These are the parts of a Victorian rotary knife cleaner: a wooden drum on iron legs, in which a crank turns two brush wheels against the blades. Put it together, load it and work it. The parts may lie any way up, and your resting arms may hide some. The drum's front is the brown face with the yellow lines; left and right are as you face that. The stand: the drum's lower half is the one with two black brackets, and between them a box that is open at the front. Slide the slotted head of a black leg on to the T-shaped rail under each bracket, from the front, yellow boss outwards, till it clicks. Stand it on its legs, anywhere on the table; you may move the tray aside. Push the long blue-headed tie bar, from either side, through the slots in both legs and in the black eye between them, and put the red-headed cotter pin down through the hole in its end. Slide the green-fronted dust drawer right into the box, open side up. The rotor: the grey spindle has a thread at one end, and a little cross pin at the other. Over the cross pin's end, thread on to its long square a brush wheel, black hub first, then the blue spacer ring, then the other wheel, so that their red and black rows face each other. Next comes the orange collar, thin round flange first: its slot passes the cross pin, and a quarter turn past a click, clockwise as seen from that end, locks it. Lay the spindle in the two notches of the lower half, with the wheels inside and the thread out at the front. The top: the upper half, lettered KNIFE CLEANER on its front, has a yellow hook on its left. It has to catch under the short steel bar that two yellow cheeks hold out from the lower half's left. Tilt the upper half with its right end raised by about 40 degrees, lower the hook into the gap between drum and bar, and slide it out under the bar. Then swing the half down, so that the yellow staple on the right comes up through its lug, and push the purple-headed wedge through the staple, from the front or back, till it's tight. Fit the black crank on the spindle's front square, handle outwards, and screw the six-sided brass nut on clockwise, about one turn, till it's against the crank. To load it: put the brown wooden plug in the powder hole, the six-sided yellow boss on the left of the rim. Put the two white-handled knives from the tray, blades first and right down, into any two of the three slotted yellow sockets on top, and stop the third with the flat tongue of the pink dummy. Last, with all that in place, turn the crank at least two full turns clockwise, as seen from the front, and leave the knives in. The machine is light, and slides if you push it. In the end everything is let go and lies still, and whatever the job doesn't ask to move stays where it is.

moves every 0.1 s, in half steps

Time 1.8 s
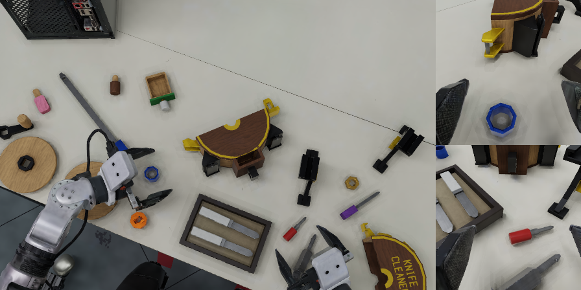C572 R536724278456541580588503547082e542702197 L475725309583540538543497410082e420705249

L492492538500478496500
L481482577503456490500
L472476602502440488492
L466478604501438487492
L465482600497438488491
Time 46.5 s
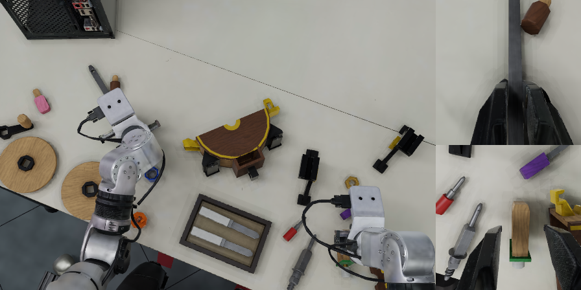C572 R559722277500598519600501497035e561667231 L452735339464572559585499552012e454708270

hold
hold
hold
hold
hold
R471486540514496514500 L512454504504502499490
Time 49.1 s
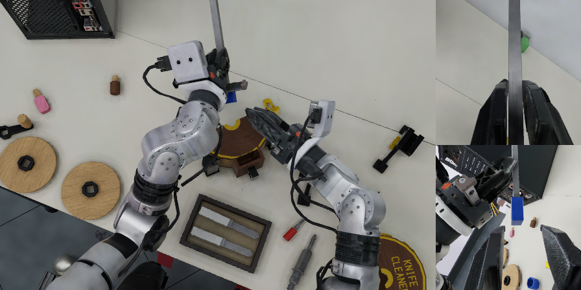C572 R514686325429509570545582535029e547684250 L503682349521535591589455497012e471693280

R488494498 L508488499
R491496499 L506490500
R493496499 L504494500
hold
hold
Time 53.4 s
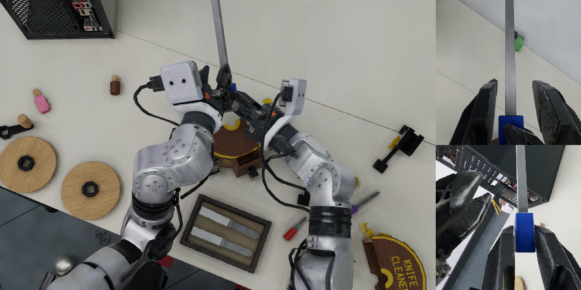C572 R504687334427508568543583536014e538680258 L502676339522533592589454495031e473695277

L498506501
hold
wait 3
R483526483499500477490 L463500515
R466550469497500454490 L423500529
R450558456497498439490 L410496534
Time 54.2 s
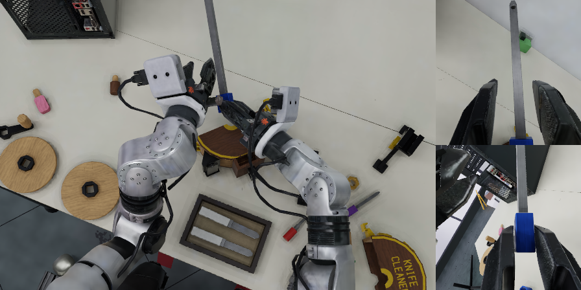C572 R503692332430519569554578533014e540683256 L495677342521534592589455496031e470695278

R442556452498496436490 L422494527
R446560451495498435490 L440494522
R451564453495500435490 L445496520
R448566452495498435490 L457498517
R451570453495498435490 L465500514
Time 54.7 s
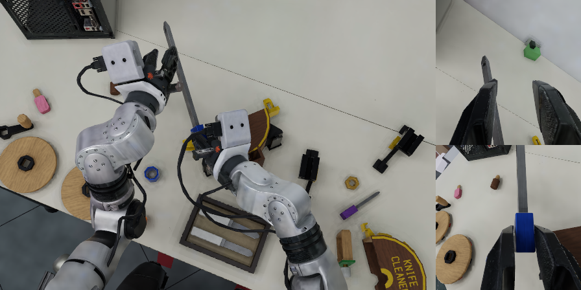C572 R491704322447552567584544532014e538689254 L481676347522534592589454496031e461694283

R455576451495500435490 L478498509
R457580453495502433490 L489498504
R464586458496502441490 L496498501
R473592466496502448490 L498498501
R494586485499502466490 L496498501
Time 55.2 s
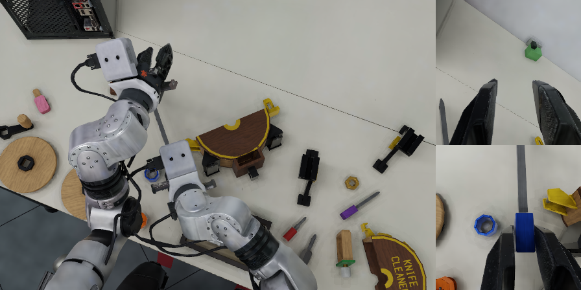C572 R480723310473573563594505534014e527693255 L479677348522534591589454495031e459694283

R506578498501504482490 L496498501
R509564505505504491490
R505552507504502494490
R503530507504500494490
R501514504504500494490
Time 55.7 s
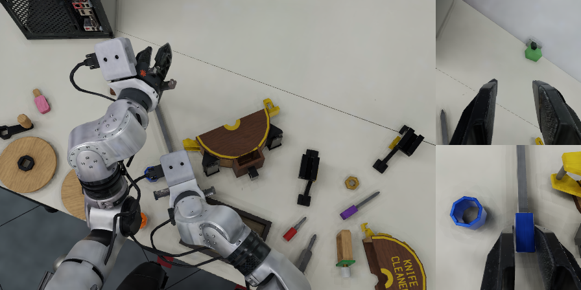C572 R481734311477574564595501532014e526696253 L478676348522533592589454495031e459694283

R500508500
R500506500
R500506500
R499506498
R500504500
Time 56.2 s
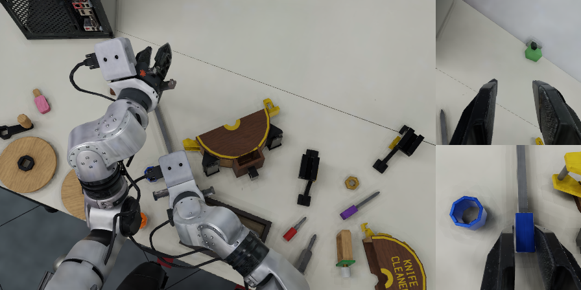C572 R481734311478573564595500532014e526697253 L478676348522533592589454495031e459694283

hold
hold
hold
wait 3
R501502497498500501520
R501502497498500501520
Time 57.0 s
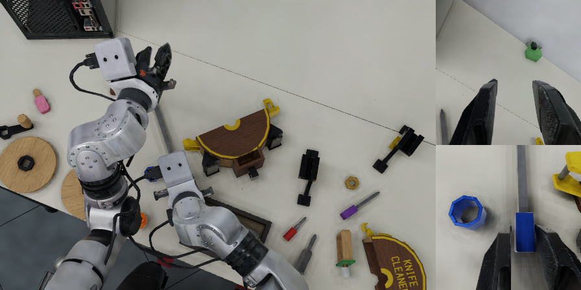C572 R481734311479573564595499533024e525697253 L478676348522533592589454495031e459694283

R499502498500500500515
hold
hold
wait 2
R503488490
R507476480
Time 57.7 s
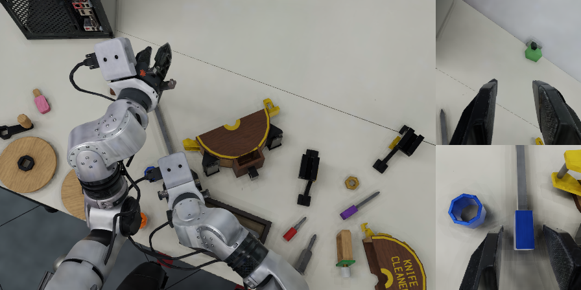C572 R481734310479573565595498532033e526697253 L478676348522533592589454495031e459694283

R508470473
R508468471
R508468471
R507468469
R503478480
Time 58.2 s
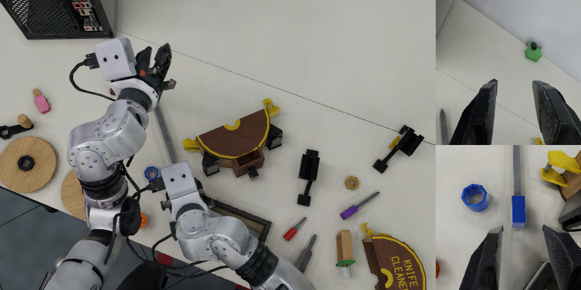C572 R483728305480573565595498532033e529698251 L478676348522533592589454495031e459694283

R500488489
hold
hold
hold
hold
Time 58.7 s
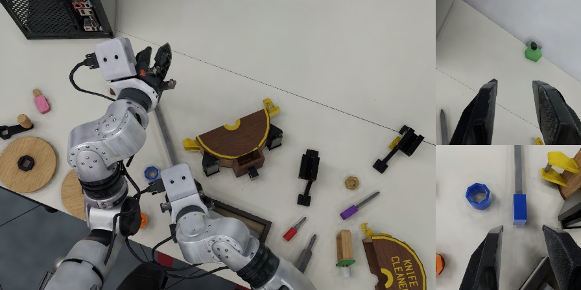C572 R483726303479573565595498532033e531697250 L478676348522533592589454495031e459694283

R551486492495496498511
R602470487493494492511
R631458484489490489518
R623450483488486492513
R622448492482486492518
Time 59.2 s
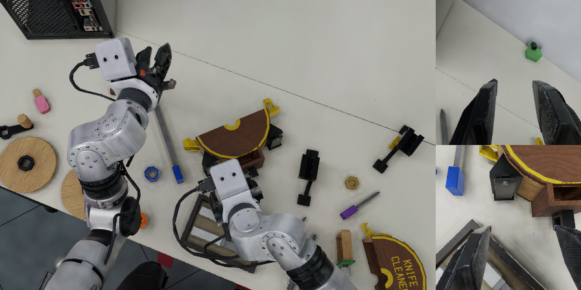C572 R506721301483578560593493535054e545690247 L478676348522533592589454495031e459694283

R618448500478488494512
R575458515475496502517
R540468529476504505512
R505502535483506507507
R499536530488506503500e483486522
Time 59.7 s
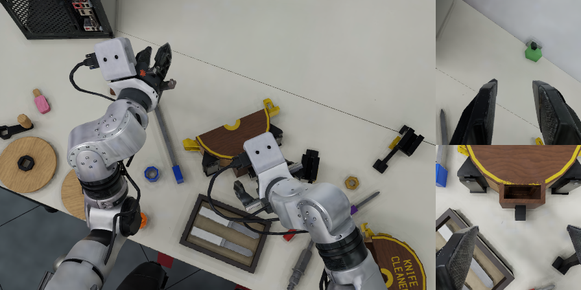C572 R519712305478586546591501542077e549676251 L478676348522533592589454495031e459694283

R498548527496506500500e489498511
R502542527
R506524519
R507508512
R509500507
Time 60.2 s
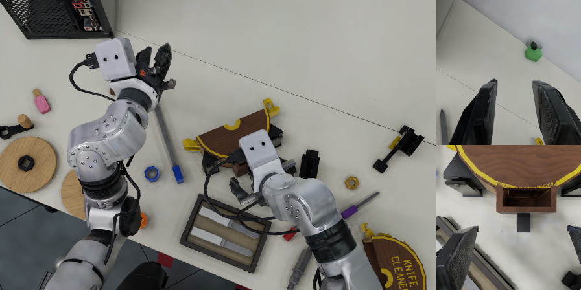C572 R517720308479587544591502541078e547677253 L478676348522533592589454495031e459694283

R509500505
R509500505
R509498507
R507498506
R504498505
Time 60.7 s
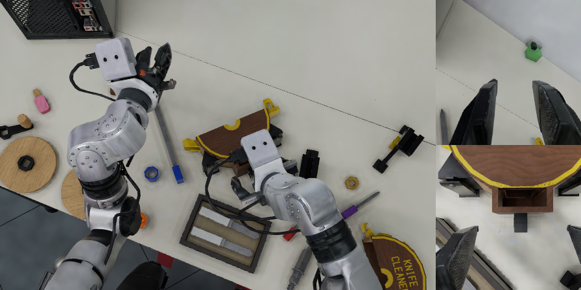C572 R518721308479587544592502539078e547677253 L478676348522533592589454495031e459694283

R501496504
R501496502
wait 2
R493518514
R486538525
R489548530
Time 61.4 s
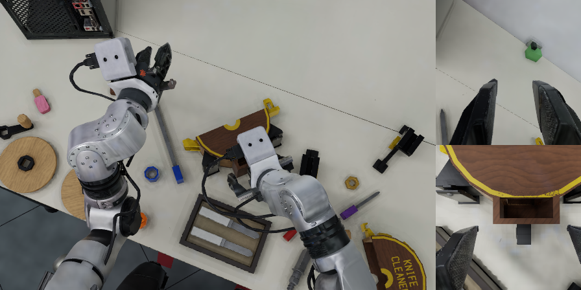C572 R516724311479587544592502540078e545678254 L478676348522533592589454495031e459694283

R495544526501500497500
R499536520
R498530516
R498524512
R499520507
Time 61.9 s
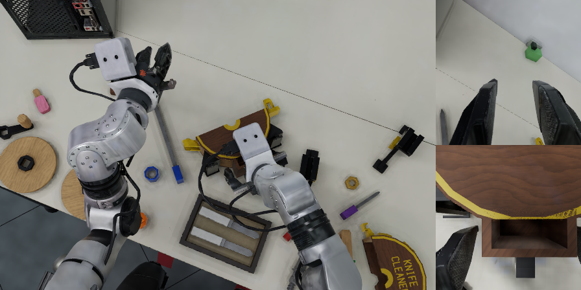C572 R515731315479587545592502539078e541680256 L478676348522533592589454495031e459694283

R500512504
R498506501
R499504498499500498460
R499504498499500498460
R497504499499500498460
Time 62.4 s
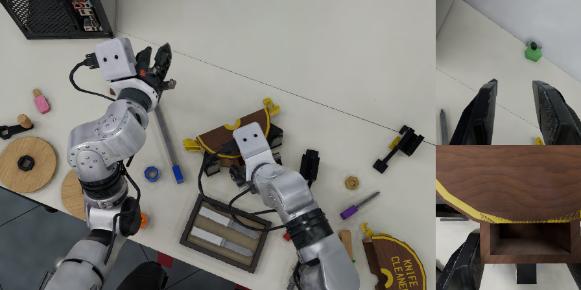C572 R515731315480587545592501539056e540680257 L478676348522533592589454495031e459694283

R497504499499500498460
R497504497499500498460
R499504496500500500460
R499502496
hold
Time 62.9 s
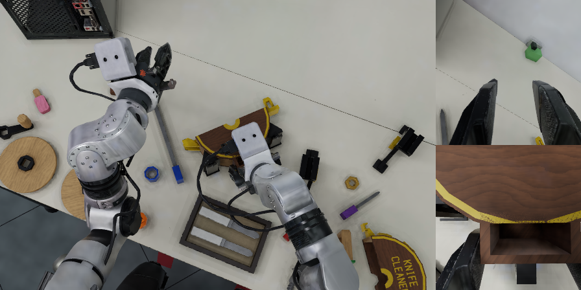C572 R515731316481587546592500539056e540680257 L478676348522533592589454495031e459694283

R501504497
hold
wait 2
R508460493499496498490 L501508497500522496511
R514416488503492497490 L500518494501542491511
R527410470508480493490 L507526484498556486518
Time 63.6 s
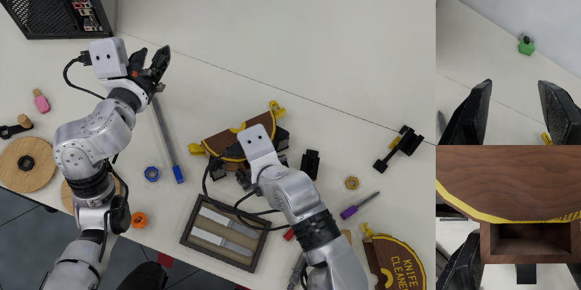C572 R519726312482588543591498541056e544677255 L477679348536532587586452483044e453695283

R531420464516468491490 L516528476499562481513
R521444455516462485490 L529534458495562478518e421514480
R505454459515458483490 L533538448495560476512e427518473
R495458465515458483490 L547536429493558471518
R497454471519460482490 L548534420492556469513
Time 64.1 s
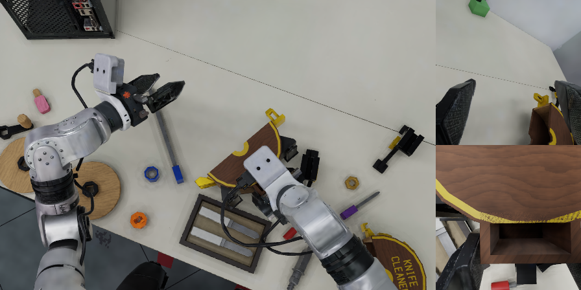C572 R523717301479588543576487564056e554670246 L483689337575527561561437452073e438699278

R492452475519460484490 L538530412490552465506
R490454476519460484490 L529528406488552466500e457522457
R488456477519460482490 L518520405488548464500e457518453
R488456477519460482490 L515512399486546460500
R487456477519462482490 L518508396484542455500
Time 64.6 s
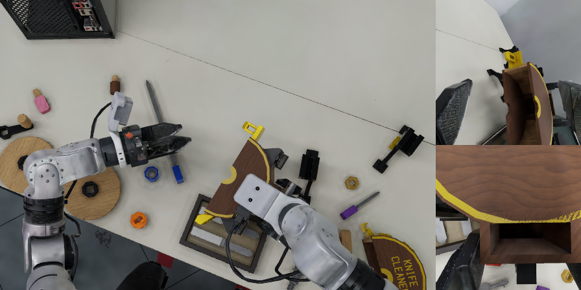C572 R522710293478587543554474580056e558663240 L488696318595512529526421445076e431704269

R485456478519462484490 L521510390483538453500
R475458480517462484490 L522512400483532457500
R470458484517462484490 L522510409485528463500e500524446
R463464493516470485490 L520508425489522468500
R464470502514478488490 L517508435490516474500
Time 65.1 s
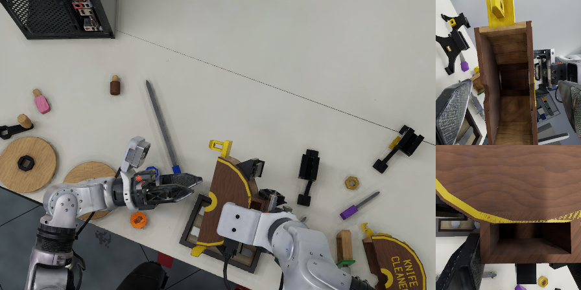C572 R515703286475586544524462589056e558657237 L493700295598482504485411457076e431710256

R468478506511484491490 L514504449491512478500
R473480509509488496490 L511504457493510483500
R483482511508494499490 L506502476497506488500
R492484512506498500490 L500500489
R498486512507502501490
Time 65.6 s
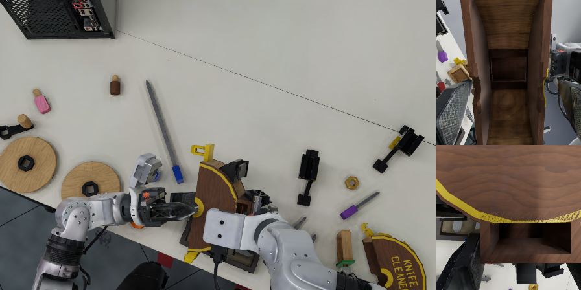C572 R511702286475587543516460590056e556656241 L496701288596472498474412461076e432712252

R498486512507502501490
R498486512507500501490
R498486512507500501490
R498488512
R500488511
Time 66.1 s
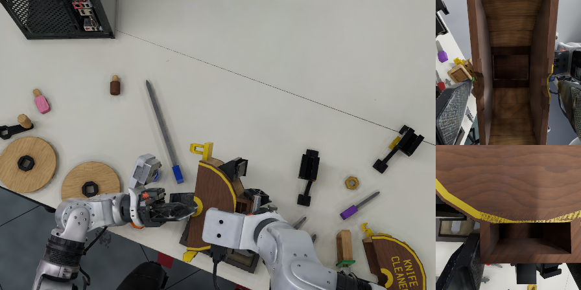C572 R511701286475586545516458589056e556656241 L495701288596472499474412461076e432712251

R501492508
R502496506
R501498504
hold
hold
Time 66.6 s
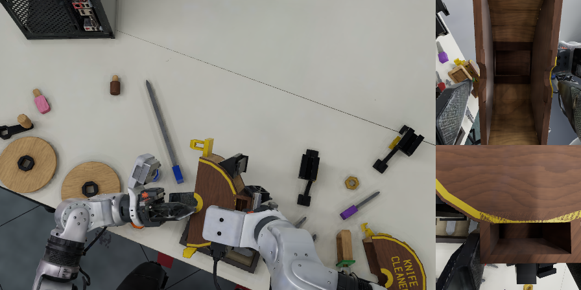C572 R511700288475585546516456589056e556656241 L495701288596472499474412461076e432712251

hold
L519492499
L538488498503500501500
L542486498
L540490497
L531492496
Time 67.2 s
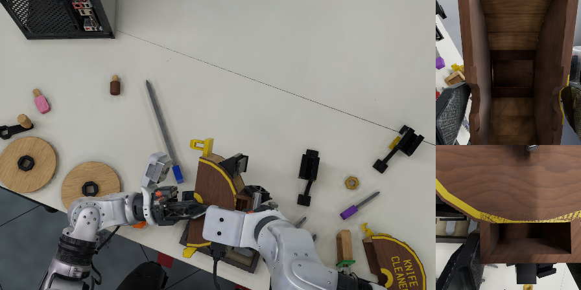C572 R511700288475585546516456588056e556656241 L501699288596472500474412460076e436714252

L526494496
L520494496
L519494494
L513496495
L509498494
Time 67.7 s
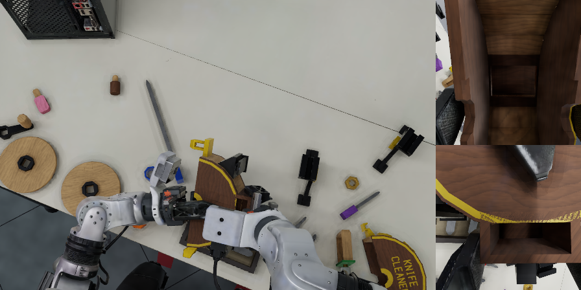C572 R511700288475585546516456589056e556656241 L505698288596472500475412460076e439714253

L505498496502502499460
L505498496502502499460
L505498496502502499460
L505498496502502499460
L503498497502502499460
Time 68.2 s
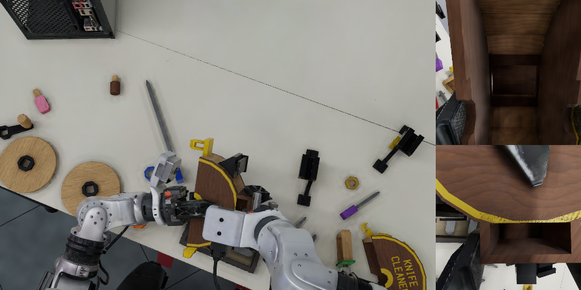C572 R511700288475585547516456588056e556656241 L505698288596473500475412460062e439714253

L504498499
L504498499
L503498497
L503498497
L501498497
L501498497
L501498497
L503498497
L503498497
R499502498498500501520
R499502498498500501520
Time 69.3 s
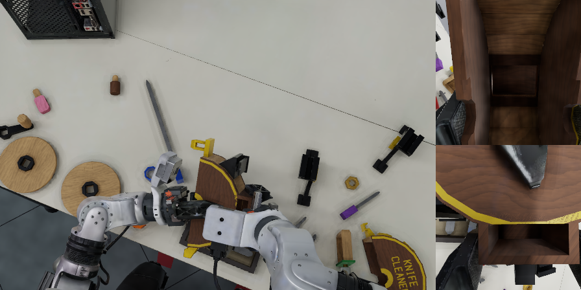C572 R511700288475585547516456588066e556656240 L506699288596473499475412460062e439714253

R503488490498500501516
R508476482 L498494505
R510468477 L498496505
R509470475 L497496503
R508470473 L497498503
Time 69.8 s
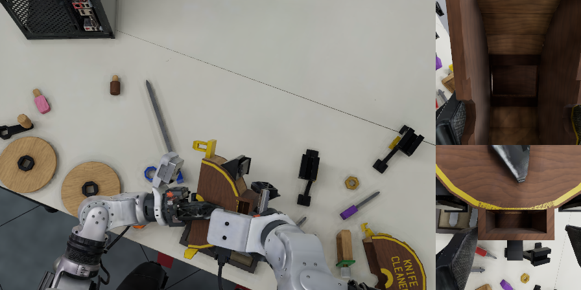C572 R513694285475584547517456588075e557652236 L506698288596473498475412460062e440714253

R508470473
R505482481
R502496488
R500504494
R500504496
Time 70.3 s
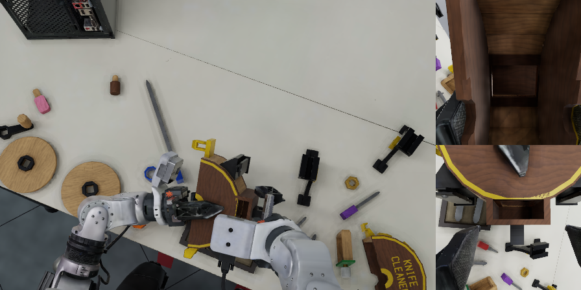C572 R514691283475585547516456588075e558650233 L506698288596472499474412460062e440714253

R500504496
R500504496
R500504496
R501502497
hold
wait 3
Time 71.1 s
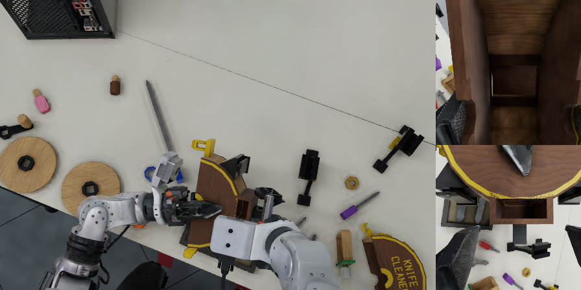C572 R514691282475585546516457589075e558650233 L506698288596472499474412460062e439714253

R540514492504520511489
R578526486511538522489
R580532489516548528482
R549526500521542530487
R532524509520544533482
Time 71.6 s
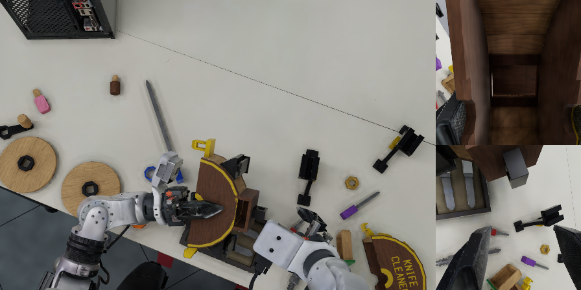C572 R530698280479577560551456574050e560654214 L506698288596472499474412460062e439714253

R532526509520546533488
R528530510518548534483
R532532511518552534488
R529530512516552535493
R532530511516554535500
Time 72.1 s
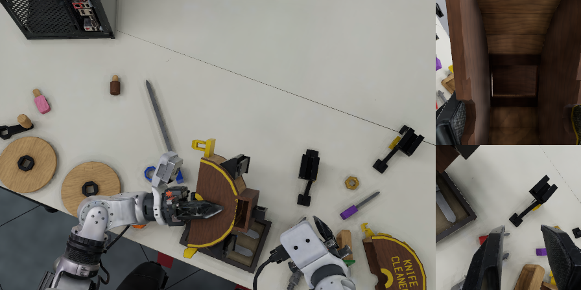C572 R538706282489565575584465542030e560656209 L506698288596472499474412460062e439714253

R530532510516554535500
R526534511516552535500
R522534513516552535500
R520534513516554535500
R504534520516554535500
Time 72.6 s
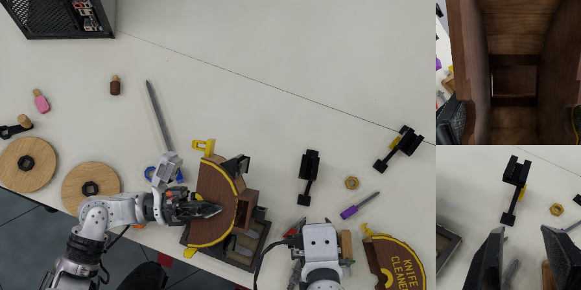C572 R543714285507555583599486501030e562665213 L506698288596472499474412460062e439714253

R492534527515554533500
R490538534510540524500
R498540538506526515500
R507536534502514506500
R507532529501506502500e490538517
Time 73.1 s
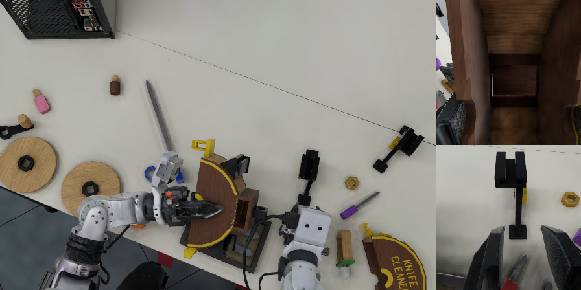C572 R542723293520552583597501477030e561680221 L506698288596472499474412460062e439714253

R505518517e493522505
R500502511
R496492506
R491494504
R491494504
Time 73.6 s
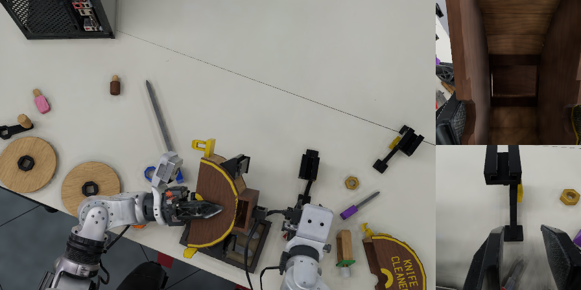C572 R544725294521552583597500475030e560682222 L506698288596472499474412460062e439714253

R491494504
R492494501
R492496501
R494496500
R498498501
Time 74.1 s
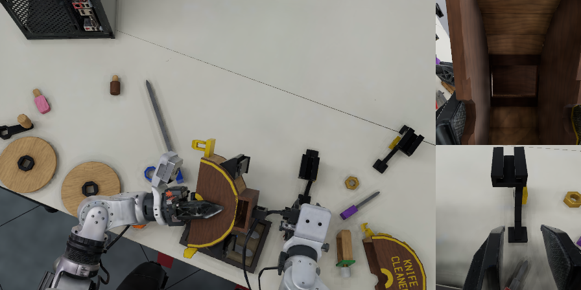C572 R542724294520552583597501477030e560683222 L506698288596472499474412460062e439714253

hold
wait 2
R505508517
R508516536503498501500
R512522540
R516520535
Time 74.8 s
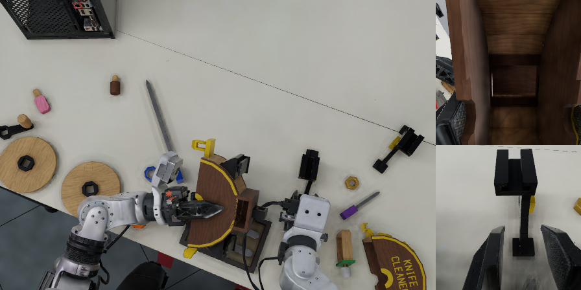C572 R543727300518551584598502478030e559685225 L506698288596472499474412460062e439714253

R513516527
R513512521
R510510515
R508508514
R506504509
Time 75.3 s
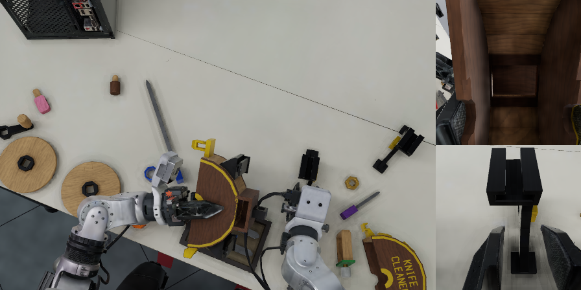C572 R544729304519551584597501478030e557687228 L506698288596472499474412460062e439714253

R504502505
R503500503499502503470
R503500503499502503470
R503500501501500502485
R503498501500500500493
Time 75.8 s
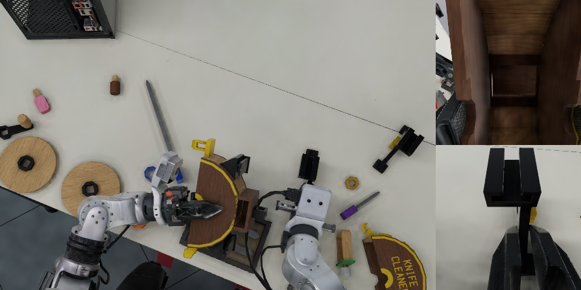C572 R544730304518551584598501478008e557687228 L506698288596472499474412460062e439714253

R503498501500500500493
R503500501500502500493
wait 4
L468504517507496512490
L437506536516490524490
L425506545522488528490
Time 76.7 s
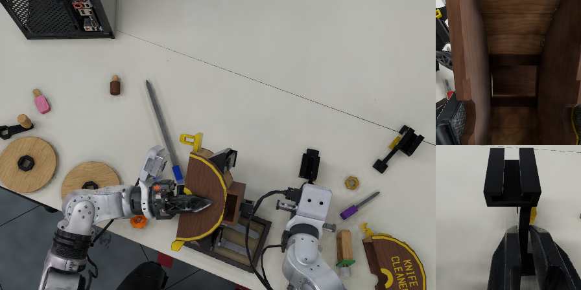C572 R544730304519551584597501477008e557687228 L499700292598482501485413454062e434712255

L433502542524488527490
L443504540523488530490
L447508541523484532490
R484462502504490494493 L452506541525484531490
R468424506507480486493 L452508541526484533490
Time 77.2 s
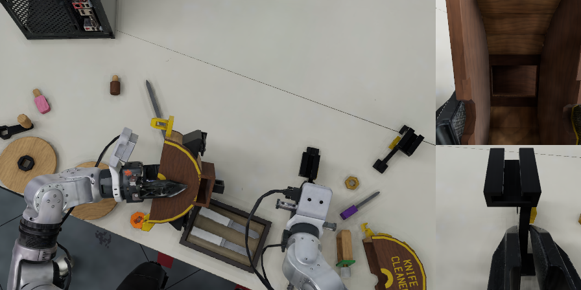C572 R543726305518549585598500480008e557686229 L487701300600504507508421439062e425706259

R443426508512464476493 L454510540526484533490
R428454509516456470493 L456508539525484531490
R425472511520452464493 L454508542526484533490
R423476512521450461493 L454508542526482533490
R423478512521450461493 L454508542526482533490
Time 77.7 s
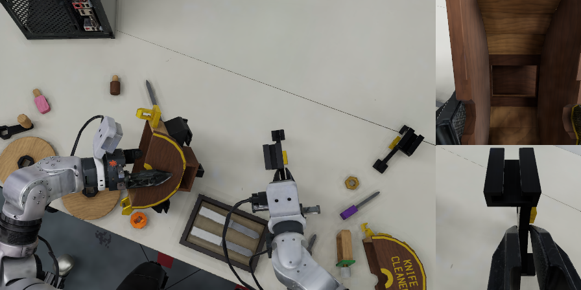C572 R528716308497535594597478511008e558682232 L479703306595525518530438428062e419700261

R425482513521450461493 L455506544526482533490
R424484514521450461493 L453506545529480534490
R426486515521452461493 L453506545529480534490
R424488520521452461493e482510531 L453504545529480536490
R423490522521454461493e479510534 L452502547529480536490
